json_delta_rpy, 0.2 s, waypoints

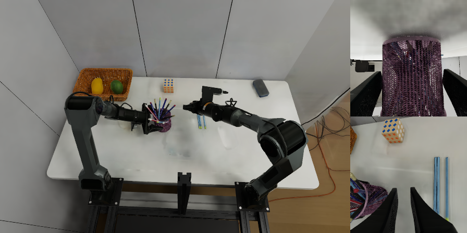R 360 -65 139, 62 41 -68, 23 -91 -34, 18. L 326 99 53, 13 -86 -49, 99 16 -2, 84. Camera -191 -8 916, 53 3 -85, 3 -100 -1

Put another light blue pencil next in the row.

{"right": {"position": {"x": 7.7, "y": 40.4, "z": 33.3}, "rotation": {"roll": 0.2, "pitch": 5.4, "yaw": 3.2}}, "left": {"position": {"x": -0.2, "y": -0.1, "z": 0.2}, "rotation": {"roll": -0.1, "pitch": -0.1, "yaw": 0.0}, "grip": 0.78}}
